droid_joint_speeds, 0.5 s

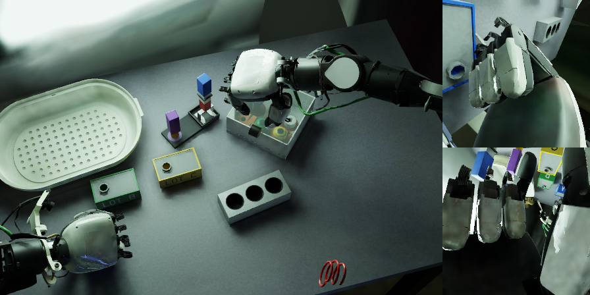R joints -11 -66 73 -138 15 63, 496 -100 124, -31 38 -87, -76 -64 -1, 33, tips 41 102 69, 45 44 74, 24 75 5, 38 73 -10, 51 70 -25. L joints 66 -58 87 64 -72 62, 400 263 20, 0 -1 -100, -8 -100 1, 51, tips 33 -107 77, 36 -30 80, 22 -73 12, 37 -72 -1, 51 -71 -14. Camera -18 164 1008, 46 -17 -87, -35 -94 0

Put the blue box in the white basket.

[0.00, 0.00, 0.00, 0.00, 0.00, 0.00, 0.60, 0.000, 0.000, 0.000, 0.000, 0.000, 0.000, 0.000, 0.000, 0.000, 0.000, 0.000, 0.000, 0.000, 0.000, 0.000, -0.11, 0.15, -0.12, 0.09, 0.01, -0.11, 0.66, 0.000, 0.000, 0.000, 0.000, 0.000, 0.000, 0.000, 0.000, 0.000, 0.000, 0.000, 0.000, 0.000, 0.000, 0.000]
